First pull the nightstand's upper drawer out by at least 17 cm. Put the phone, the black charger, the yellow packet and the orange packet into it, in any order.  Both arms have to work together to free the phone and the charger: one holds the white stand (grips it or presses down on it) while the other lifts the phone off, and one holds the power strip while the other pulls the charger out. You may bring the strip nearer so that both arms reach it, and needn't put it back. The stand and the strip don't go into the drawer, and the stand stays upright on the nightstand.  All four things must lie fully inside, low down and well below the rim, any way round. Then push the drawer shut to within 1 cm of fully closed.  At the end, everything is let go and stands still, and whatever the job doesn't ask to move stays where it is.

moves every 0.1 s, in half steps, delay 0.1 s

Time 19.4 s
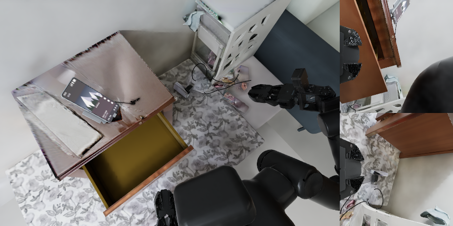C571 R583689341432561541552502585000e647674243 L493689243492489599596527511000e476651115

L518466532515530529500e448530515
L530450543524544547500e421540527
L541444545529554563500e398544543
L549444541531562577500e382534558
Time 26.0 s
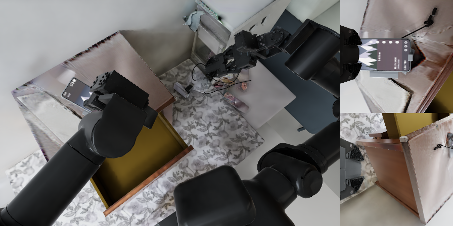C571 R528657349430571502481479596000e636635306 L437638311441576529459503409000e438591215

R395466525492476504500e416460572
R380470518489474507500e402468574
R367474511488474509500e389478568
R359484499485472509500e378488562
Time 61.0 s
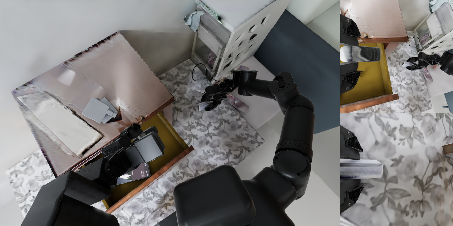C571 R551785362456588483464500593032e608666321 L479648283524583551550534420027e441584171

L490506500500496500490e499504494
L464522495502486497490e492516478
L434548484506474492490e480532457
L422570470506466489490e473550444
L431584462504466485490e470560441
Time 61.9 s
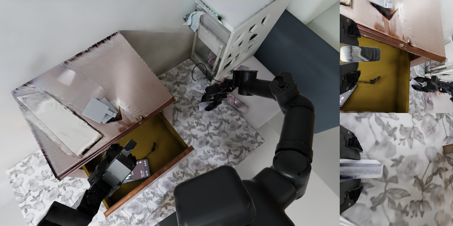C571 R551785362456588483464500593032e609666321 L461671274516576563577530444027e434600156

L503518490e496514492
hold
hold
hold
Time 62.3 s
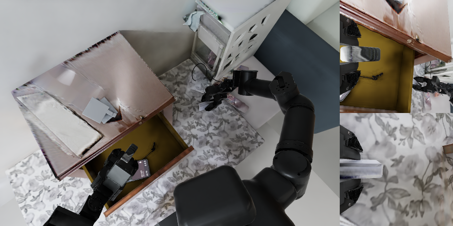C571 R551785362456588483464500593032e609666321 L461675272517576563580527446027e432604154

hold
L497502500500498500490e503498500
L493506499502492497490e505500494
L490510497503484490490e507504485
L485514496505478484490e507510478
L480514497508472481490e508514473
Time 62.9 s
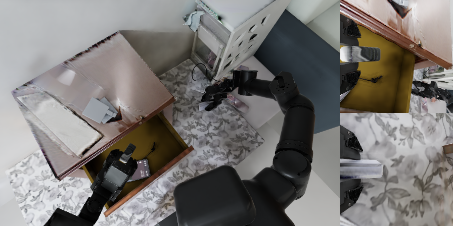C571 R551785362456588483464500593032e609666321 L460676272515573566585525453027e433605152

L476516494507468478490e510518470
L473516492506466476490e510520470
L473518492506464476490e510522470
L473516492507466478490e509522472
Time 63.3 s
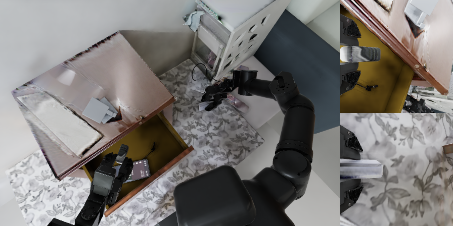C571 R551785362456588483464500593032e609666321 L454679271509568573596513476027e435608146

L479514491506472479490e508520476
L483512492502478484490e506516482
L489508494500486490490e503510490
L496502499501494496490e501504496
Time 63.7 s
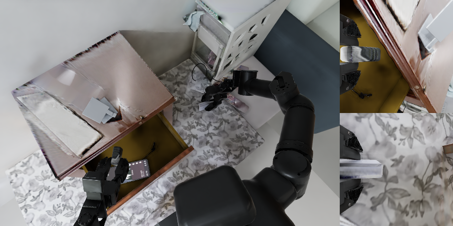C571 R551785362456588483464500593032e609666321 L450682270504565576600501494027e437612142

hold
hold
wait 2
L496512505e491510505
L486540515e468538515
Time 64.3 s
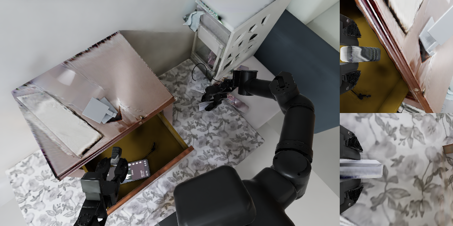C571 R551785362456588483464500593032e609666321 L450682270503564577600500496027e436614142

L477576523e448572528
L480604525e443594534
L490606520e455594531
L498580509e475568519
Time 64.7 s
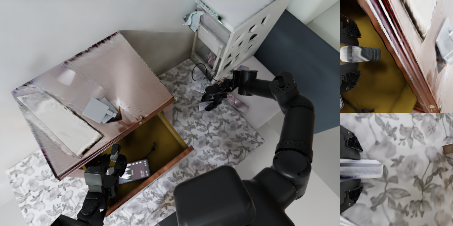C571 R551785362456588483464500593032e609666321 L445696275503563577600501496027e428626147

L502538501e491530508
L500510500
hold
hold
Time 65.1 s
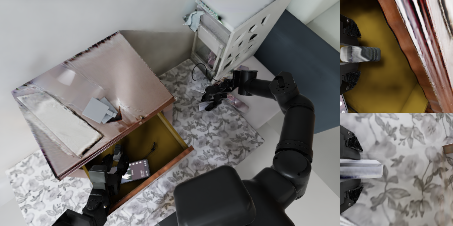C571 R551785362456588483464500593032e609666321 L446704276504564577600499496027e425633149

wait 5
R500500500500500500517 L499498502502500501514
R500500500500500500517 L499498502500500500514
R500500500500500500514 L500500500500500500512
R501500498498500499507 L500500500500500500506
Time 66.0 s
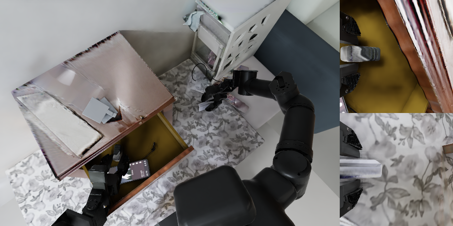C571 R551784362456588484464499593043e608666321 L445704276503564576600500496036e425633149

hold
hold
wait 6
L501484496e504484495
L506448489e517450485
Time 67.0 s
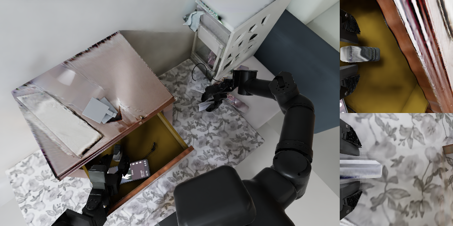C571 R551784361456588483464500593047e608666321 L445703276503564576600500496040e426632149

L511410483e535416474
L516390479e553402465
L517402478e560414465
L514436485e545444474
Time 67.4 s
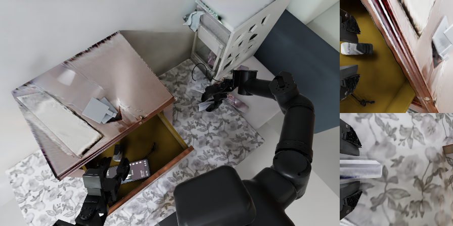C571 R551784361456588483464500593047e608666321 L449688271504565576600498496040e432618145

L504470495e521478489
L502490501
L500496503
hold
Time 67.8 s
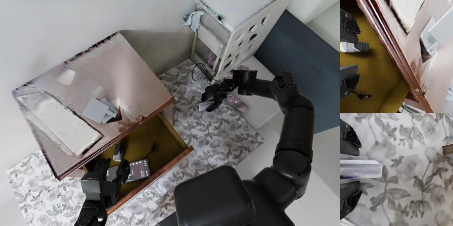C571 R551784361456588483464500593047e608666321 L450682270503564576600500496040e436613142

hold
L509498505500506500500e495504504
L536502513501518496500e482516514
L567504521503534492500e464534527
L590506524505546486500e452554536
L597500522506550482500e447574540
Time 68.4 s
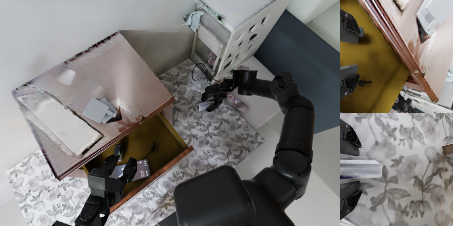C571 R551784361456588483464500593047e608666321 L460683272520563575597496478040e432618145

L590496514509548479500e452594539
L572490508510544477500e465608529
L547490501510536477500e481614518
L527488498511528476500e497598510
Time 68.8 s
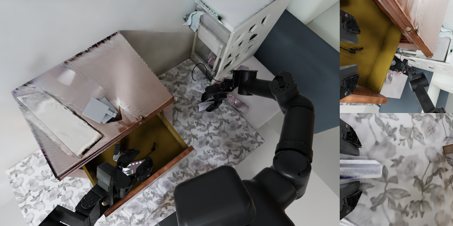C571 R551784361456588483464500593047e608666321 L477681274553553566583484446040e424636151

L499500489507516478500e512600494
L482506481503510480500e523624487
L475508480503506480500e529644485
L474508485502504484500e530650488
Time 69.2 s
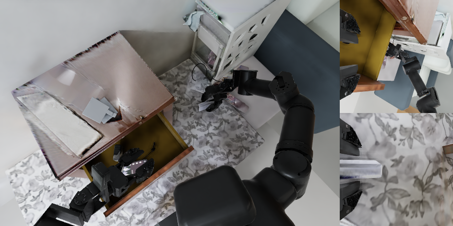C571 R551784361456588483464500593047e608666321 L478681273565545562575478438040e424640151

L481504488501502488500e525650494
L489502494502502491500e523646500
L495500496502502494500e519640505
Le517634508
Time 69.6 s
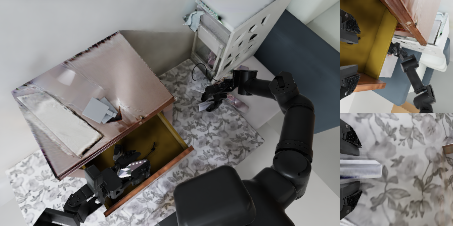C571 R551784361456588483464500593047e608666321 L476682271567541561573475437040e425643149

Le514624511
L505498504e512614514
L512494507e507594521
L518490509504506498500e500562523
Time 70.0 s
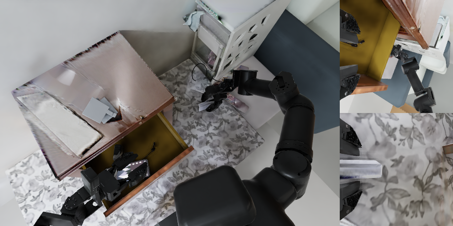C571 R551784361456588483464500593047e608666321 L473683270566541562574474438040e427652147

L515492507
L504500501
L503504500
L503504500
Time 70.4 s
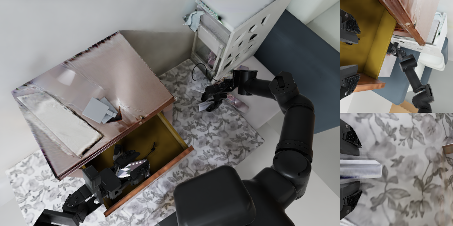C571 R551784361456588483464500593047e608666321 L475681271568540562573475436040e427659150

L503504500
L501504498
hold
hold
